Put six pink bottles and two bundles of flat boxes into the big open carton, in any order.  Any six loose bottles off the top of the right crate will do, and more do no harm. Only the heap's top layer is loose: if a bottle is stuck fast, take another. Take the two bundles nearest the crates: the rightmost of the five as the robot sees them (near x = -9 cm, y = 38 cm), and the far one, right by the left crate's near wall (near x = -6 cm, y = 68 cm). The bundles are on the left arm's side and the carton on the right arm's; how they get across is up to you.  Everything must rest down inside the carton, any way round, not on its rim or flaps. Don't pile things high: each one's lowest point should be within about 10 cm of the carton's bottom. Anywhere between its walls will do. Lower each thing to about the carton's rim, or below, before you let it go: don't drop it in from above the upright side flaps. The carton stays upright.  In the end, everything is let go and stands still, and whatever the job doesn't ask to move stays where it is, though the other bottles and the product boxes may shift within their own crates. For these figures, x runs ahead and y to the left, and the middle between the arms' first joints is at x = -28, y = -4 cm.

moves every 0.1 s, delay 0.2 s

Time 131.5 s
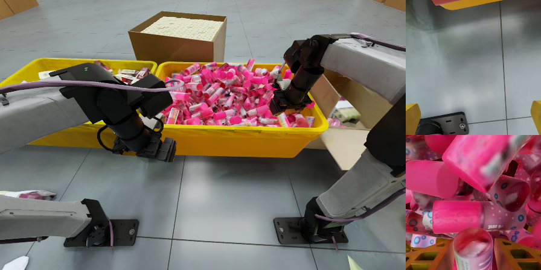C550 R568603361498599515599500514031 L462600314503599516599500483094

R500499501500500500489
R500500501500500500494
R500500501500500500494
R501490500500500500494
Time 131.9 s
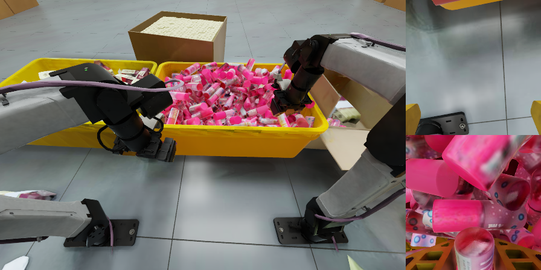C550 R568603361498599515599500514028 L462600314503599516599500483094

R501479500500500500504
R503457502503501500500
R506442502505501500500
R512435506510502501500
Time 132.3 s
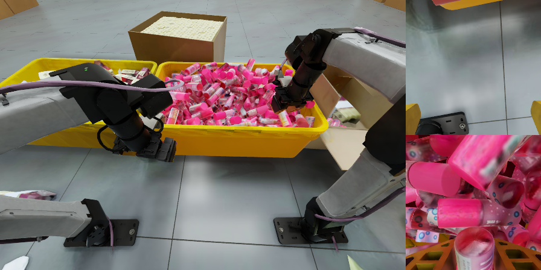C550 R568599362497599516599500514028 L462600314503599516599500483094

R516436509513503501500
R528447508513506501500
R536454509513507500500
R542469505510508500500
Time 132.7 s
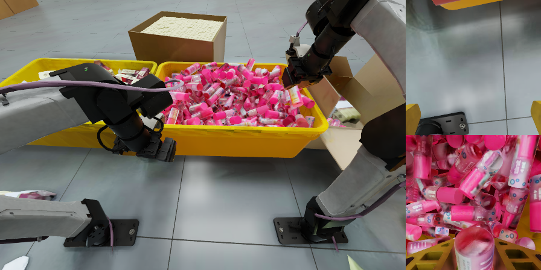C550 R571575367497594533599500511028 L462600314503599516599500483094

R543478503508508499500
R541485502506508500500
R528489502505505500500
R529491503505505500500
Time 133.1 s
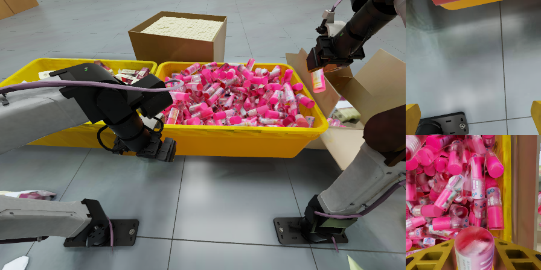C550 R585564368502590544600499498028 L462600314503599516599500483094

R533494502504506499500
R539493502504508499500
R544499503503509499500
R543506505502508499500
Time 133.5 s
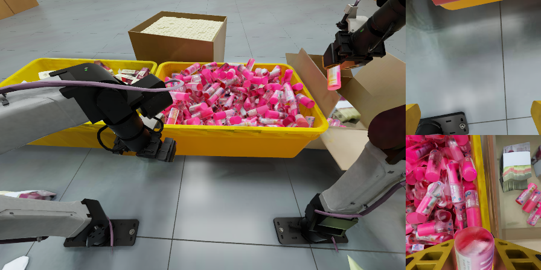C550 R597561368507588546599499487028 L462600314503599516599500483094

R540512506501507500500
R539519509501506500500
R538525512501505500500
R536528513502504500500
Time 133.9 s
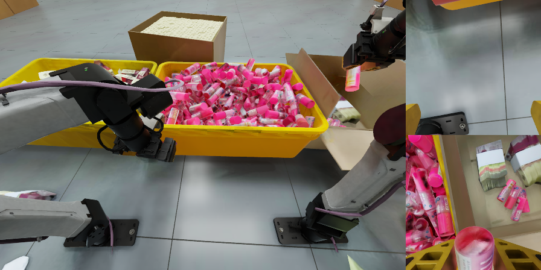C550 R611563366513589544597499475028 L462600314503599516599500483094

R534529515503503499500
R533529517504502499500
R532527517505502498500
R532529517505501498500
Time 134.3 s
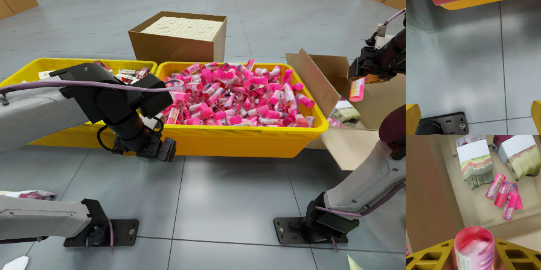C550 R620573367514591540595499469028 L462600314503599516599500483094

R531533517504501498500
R530534517504500498500
R529536518504500498500
R529537518504500498500
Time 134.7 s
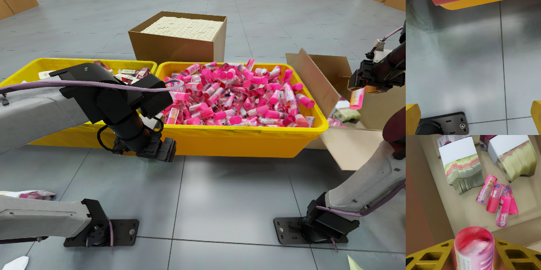C550 R629583369515591539594499465028 L462600314503599516599500483094

R528536517504500499500
R527537516504499499500
R526538516504499499500
R525539515504499498500
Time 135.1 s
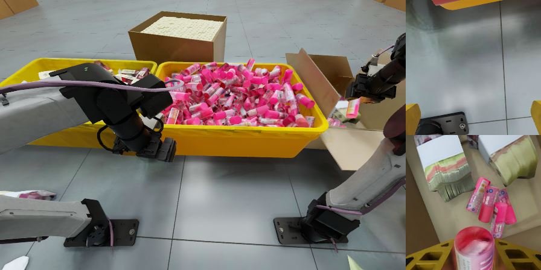C550 R637597372516591538592500462028 L462600314503599516599500483094

R525539515504499498500
R523536514503499498500
R522531513504499498500
R519526511504498498500
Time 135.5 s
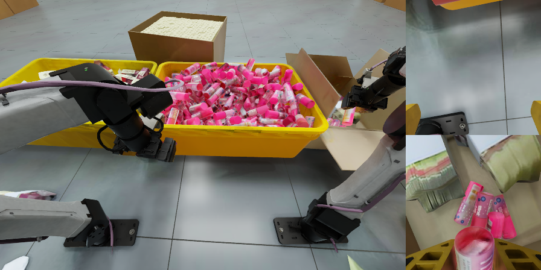C550 R642608374516592537592500461028 L462600314503599516599500483094

R513518508503498499500
R511516508503498499500
R509515507503498499500
R509515506503498499500
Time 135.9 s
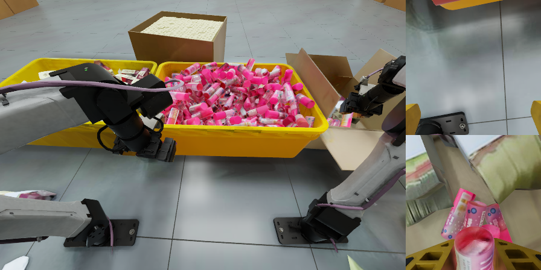C550 R647615376516591537592500460028 L462600314503599516599500483094

R509515504
R508515503
R507515503
R507515503
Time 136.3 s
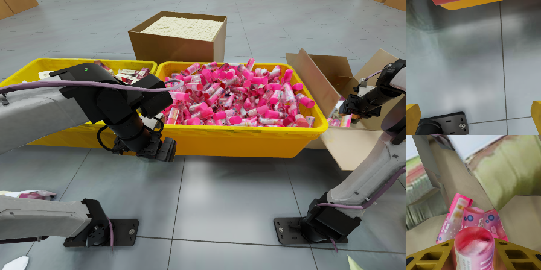C550 R649618377517591538592500460028 L462600314503599516599500483094

R506515503
R505512503
R504510502
R503507501
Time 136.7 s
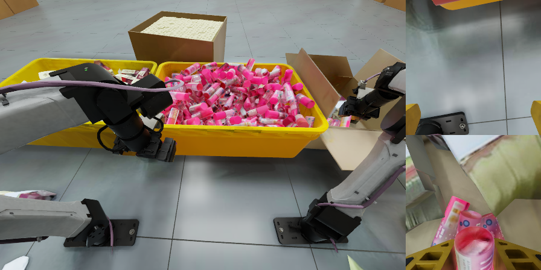C550 R650621377517591538592500460028 L462600314503599516599500483094

R503507501
R502507501
R502507501
R502506501
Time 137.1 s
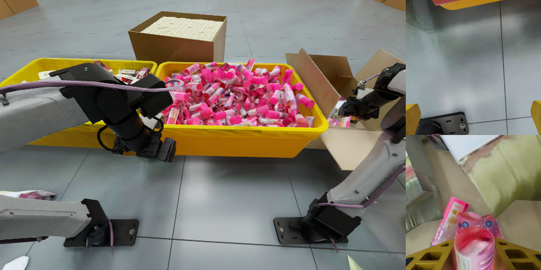C550 R650621378517591539592500461028 L462600314503599516599500483094

R502504501
R501503500
hold
hold
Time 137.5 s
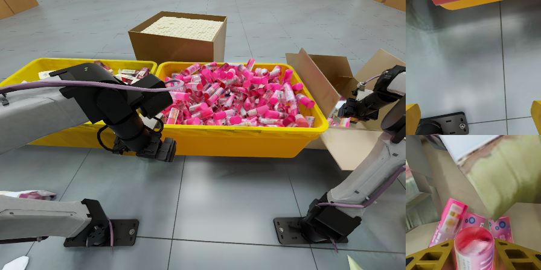C550 R651623378516590540592500462028 L462600314503599516599500483094

R499498501
hold
hold
hold
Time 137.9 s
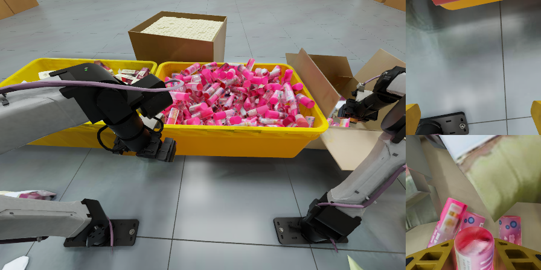C550 R651623378516590540592500462028 L462600314503599516599500483094

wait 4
R500476493500502500521
R498453487499504500521
R490434482500504500514
R483421477501504499500
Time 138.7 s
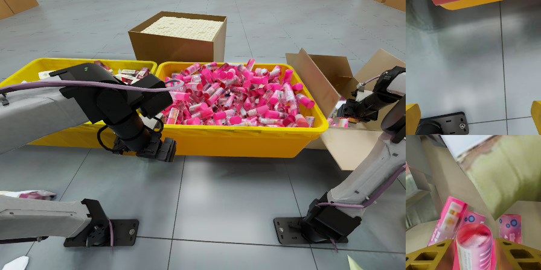C550 R651622377515591539592501462041 L462600314503599516599500483094

R470422472500504500500
R462429472499504500500
R456440473498503501500
R452448475497502502500
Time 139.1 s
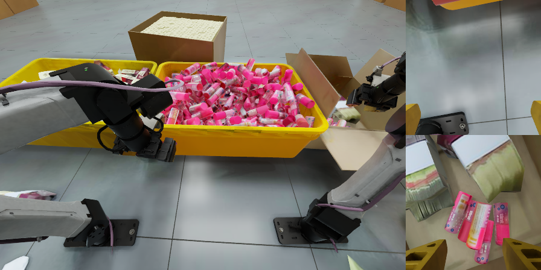C550 R646599372518590541591501459048 L462600314503599516599500483094

R453451475497501502500
R455451475497501501500
R455454474497500500500
R455458474498499500500
